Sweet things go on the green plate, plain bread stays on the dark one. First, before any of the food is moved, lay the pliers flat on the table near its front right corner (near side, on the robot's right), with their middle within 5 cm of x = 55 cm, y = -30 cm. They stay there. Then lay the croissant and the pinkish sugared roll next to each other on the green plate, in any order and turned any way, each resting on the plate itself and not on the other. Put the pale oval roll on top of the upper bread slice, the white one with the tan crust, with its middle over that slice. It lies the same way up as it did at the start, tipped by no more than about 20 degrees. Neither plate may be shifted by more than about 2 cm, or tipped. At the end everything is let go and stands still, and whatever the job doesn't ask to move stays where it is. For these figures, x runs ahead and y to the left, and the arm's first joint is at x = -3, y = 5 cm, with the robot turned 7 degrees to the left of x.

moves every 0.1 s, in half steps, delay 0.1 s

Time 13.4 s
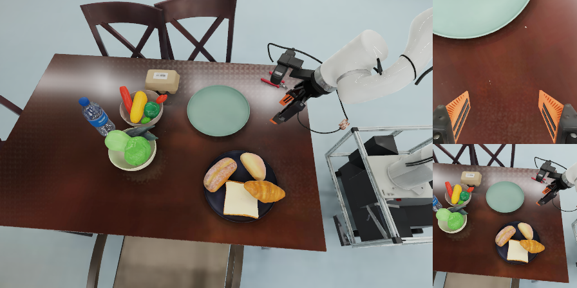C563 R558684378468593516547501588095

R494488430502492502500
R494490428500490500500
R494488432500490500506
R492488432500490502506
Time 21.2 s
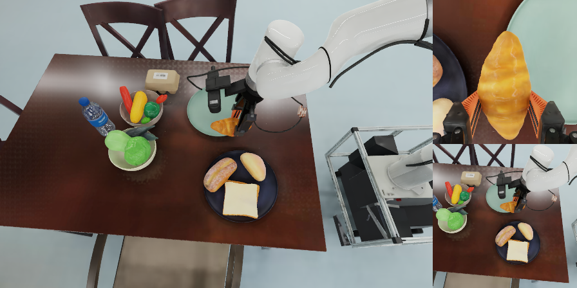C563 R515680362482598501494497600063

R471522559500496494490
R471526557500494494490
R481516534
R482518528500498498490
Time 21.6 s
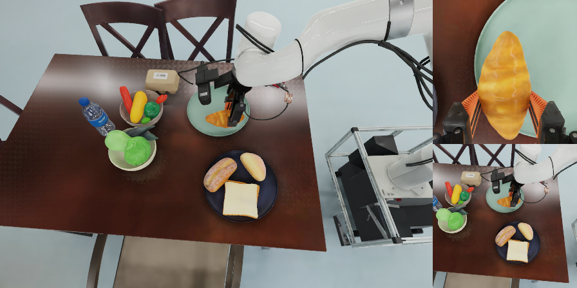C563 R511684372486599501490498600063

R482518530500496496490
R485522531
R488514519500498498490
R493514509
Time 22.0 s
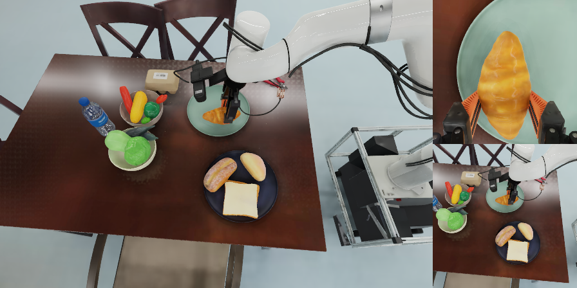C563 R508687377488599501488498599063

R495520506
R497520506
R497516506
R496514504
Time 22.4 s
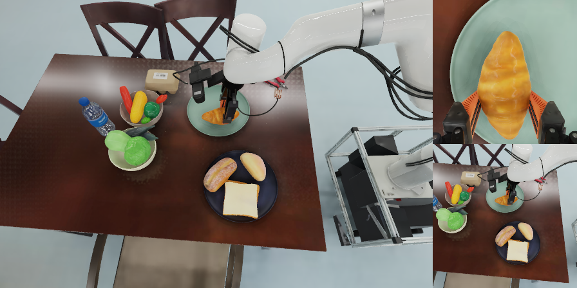C563 R507690379488599501488498599063

R496514504
R496512504
R496512504
R498510502
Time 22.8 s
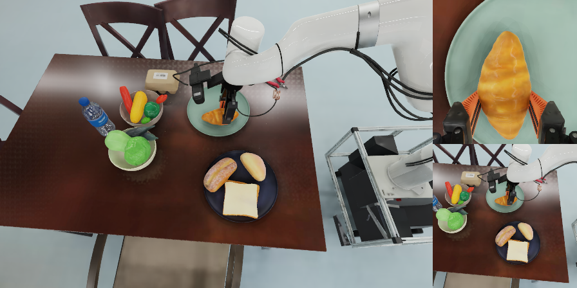C563 R507692380488599501488498599063

R498506500500500500528
R498502500500500500528
R498502500500500500523
R500500500500500500506
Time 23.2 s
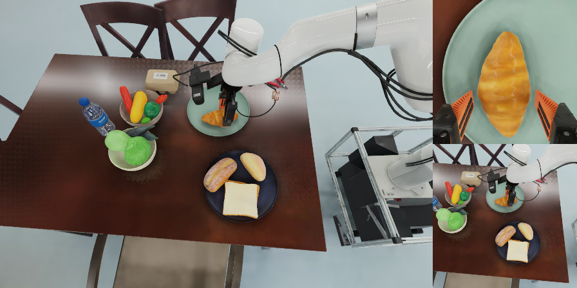C563 R506693380488599501488498599087

hold
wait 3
R501480486
R502460472
R498454454498492502500
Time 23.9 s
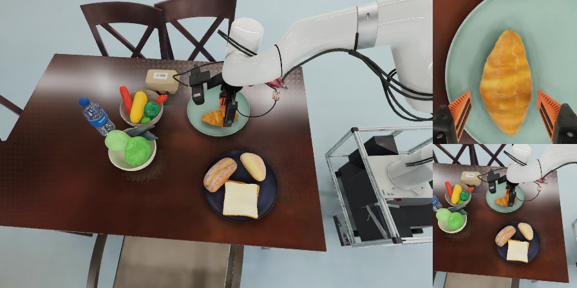C563 R507692378489599500488498599090

R499462446498484504500
R503472440497478506500
R503474438497476506500
R503476440497474506500
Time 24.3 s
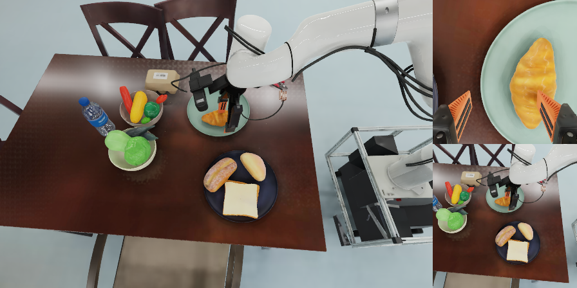C563 R507685367486599497476499597090

R501478436495474508500
R503482438495476506505
R505482435497474506505
R503486436497474506505
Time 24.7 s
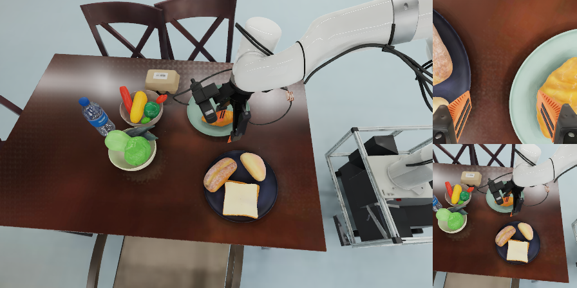C563 R508681354483598491457501590093

R503486436495474506500
R501488436495474506500
R501488436497474506500
R501492462498486504500
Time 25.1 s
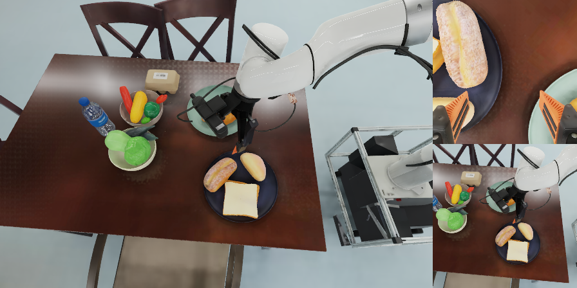C563 R508679341481597484440501580096

R501494468498488504500
R499494460496484504500
R499494460496484504500
R500498478498492502500
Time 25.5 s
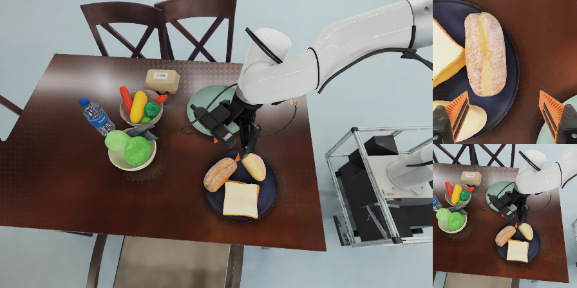C563 R508678333480596480431501572096

R500500480500496502500
R498500478500494502500
R500498478498494502500
R499498482
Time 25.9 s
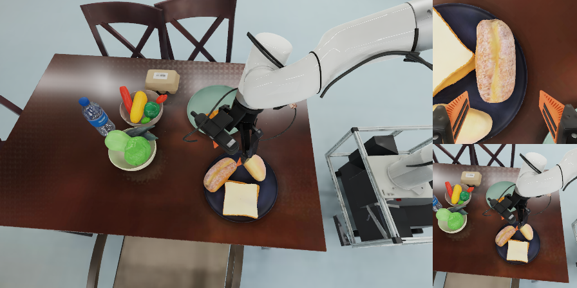C563 R509678329480596478427500569096

R499500486500498502500
R499500486500496502500
R499498486
R499498486498498500500
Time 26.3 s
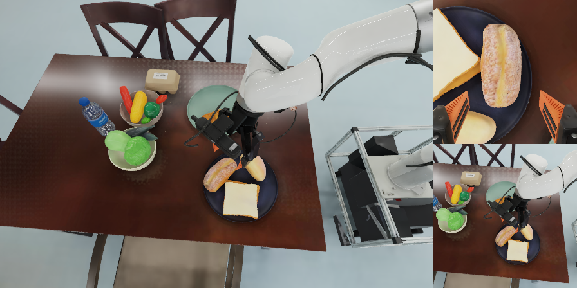C563 R509678326480595478426500567096

R497500488
R498500494
R500500496
hold
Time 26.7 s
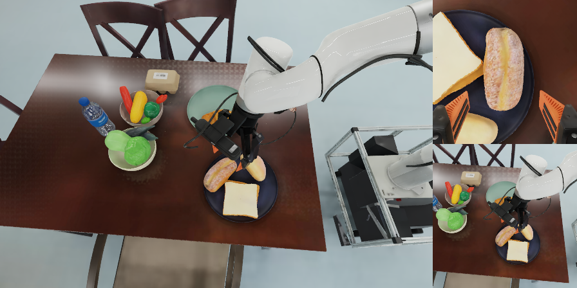C563 R508678325480595477425500567096

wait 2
R495516492500500500487
R493530489500502500487
R491544489500502500491
R491548489
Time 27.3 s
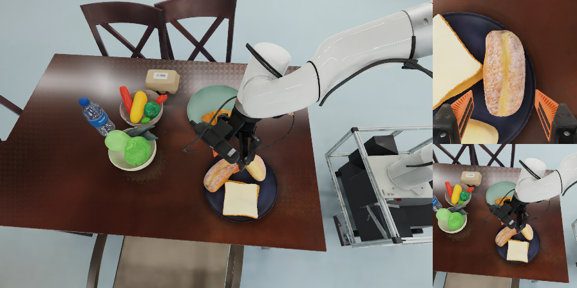C563 R507681323480595477426500567084

R493544491
R495536492
R496526494
R496520496
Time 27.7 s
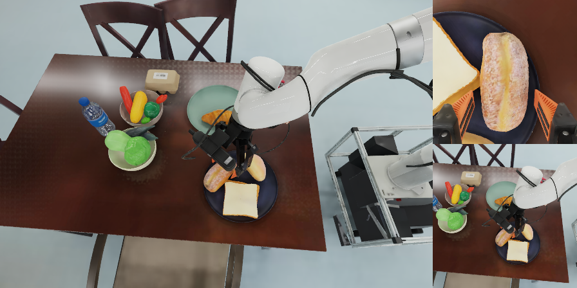C563 R506689322480595477426500567083

R498512498500500500460
R498506500500500500460
R498502500500500502460
R498502500500500502460
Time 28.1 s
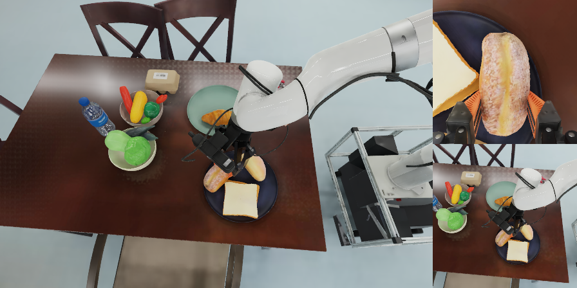C563 R506691321480595477426500567057

R500502500500500500460
R500502500500500500460
R500492500
R500484500
R499462506
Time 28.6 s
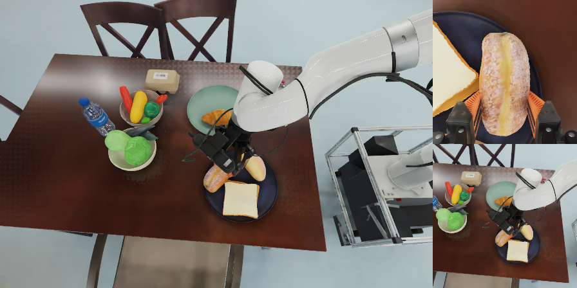C563 R506690321480595477426500567057

R497442512
R494432525
R495432535
R494458525
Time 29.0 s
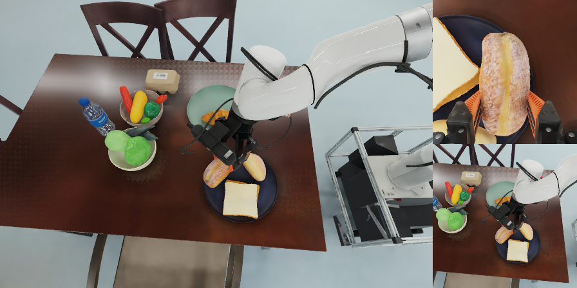C563 R506680324480595477426501567057

R495484510
hold
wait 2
R502494530500504500490
R501488556500510500490
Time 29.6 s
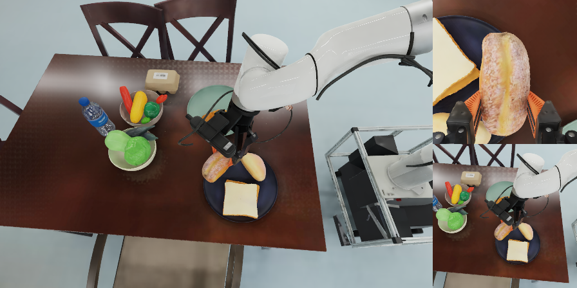C563 R505677327479595477426500568057

R500486568500516500490
R500488568500516500490
R500490570500516500490
R500492570500518500490
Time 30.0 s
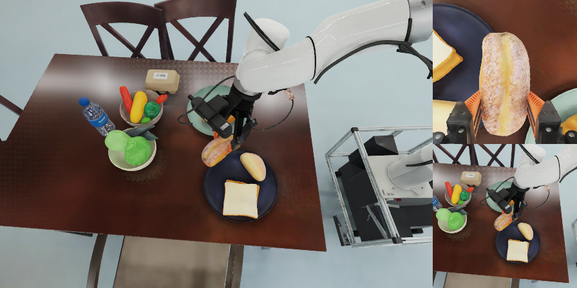C563 R505675340478595479434501575057

R500492568500518500490
R498492568500518500490
R498494570500518502490
R498496570500518502490
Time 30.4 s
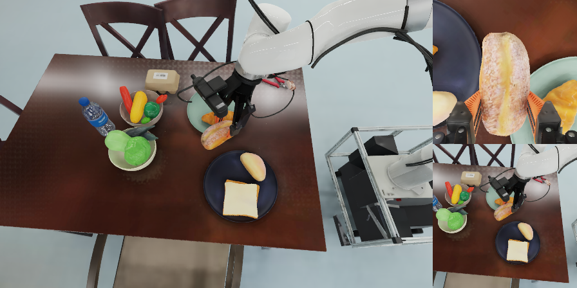C563 R505674354475595482444501583057

R500498570500518500490
R498498570500518500490
R498502570500518500490
R500504570500518500490
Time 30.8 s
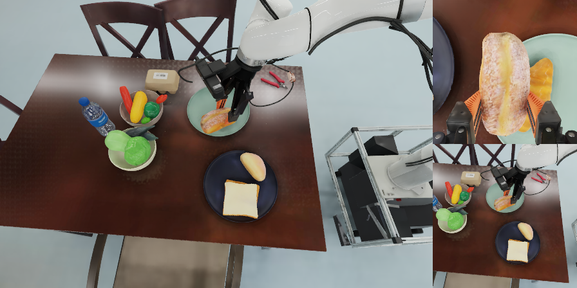C563 R506674368473595485456502590057

R498506570500518500490
R498508570500518500490
R498512568500518500490
R498512568500518500490
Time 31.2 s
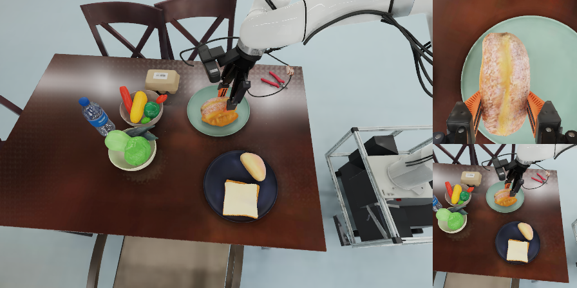C563 R506675384472595489470502595057

R498518568500518500490
R498522566500518502490
R499528556500516500490
R502530544500514500490
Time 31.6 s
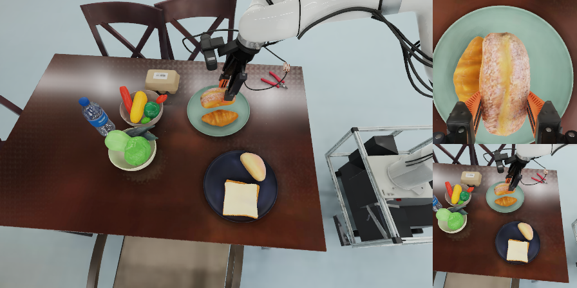C563 R505679396471595492481502598057

R499528534500510500490
R502516520
R499518510
R499520506
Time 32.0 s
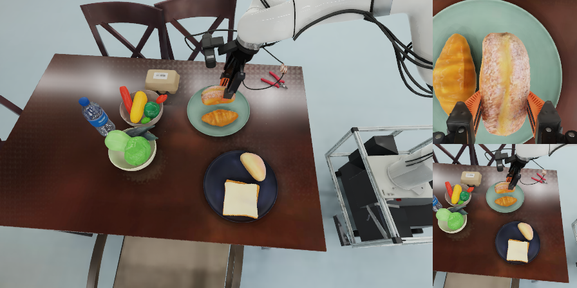C563 R505683401470595494487502599057

R500524506500502500490
R500520504
R500516504
R500514502
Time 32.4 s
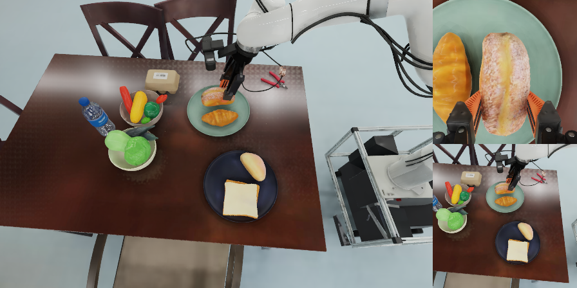C563 R505687402470595494488502599057

R500512502
R498514502
R498512504
R500508502500502500526
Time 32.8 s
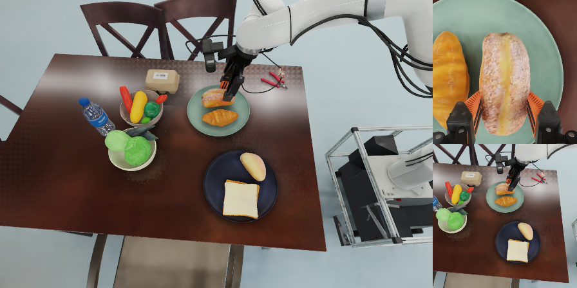C563 R506689402470595494488502599057

R500504502500502500526
R500500500500500500520
R498498500500500502505
hold
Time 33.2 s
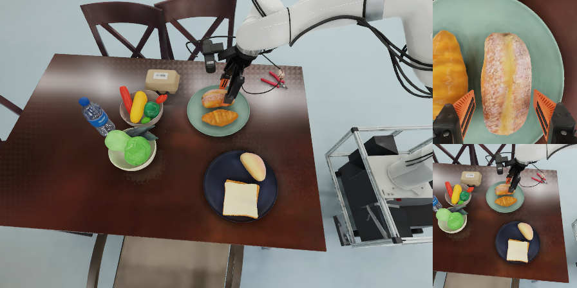C563 R506690403470595494488502599081

hold
hold
hold
R503474490
R510450477
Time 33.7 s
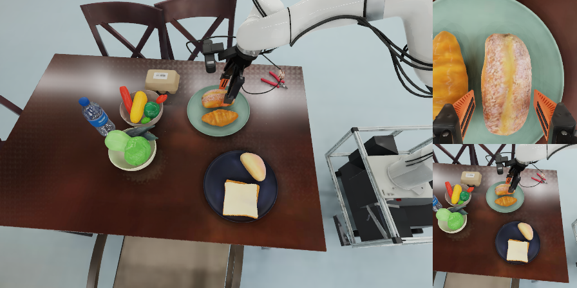C563 R506689402470595494489502599081

R514448457500508500500
R520460446500516500500
R525472438500520498500
R527476438502522498500
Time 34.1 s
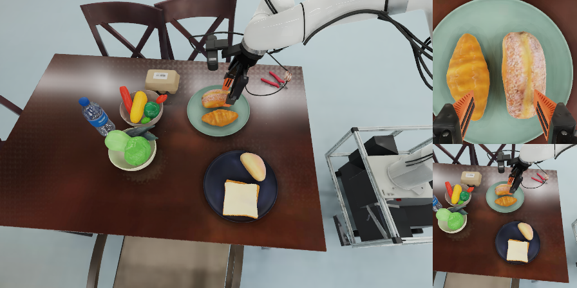C563 R509680394470595497498503600081

R525482436502522500506
R527486436500522500506
R527488436500522500506
R527490434502522500500
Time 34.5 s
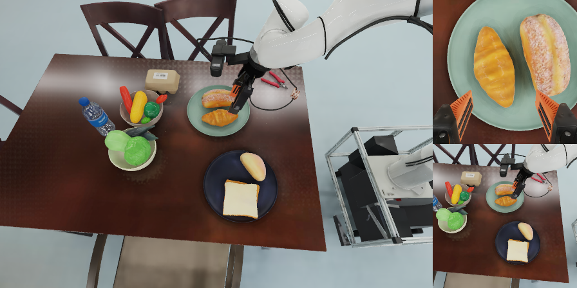C563 R514677380470595504519502598088

R527492434502522500500
R527494434500522500500
R527496434500522500506
R525496434502522500506
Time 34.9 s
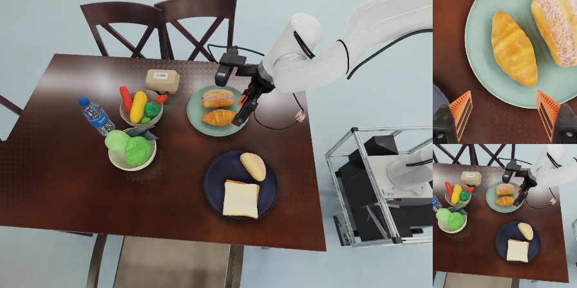C563 R520675367471595510537502593091

R525496434502522500506
R527498434500522500500
R529500433500522498500
R527502436502522498500
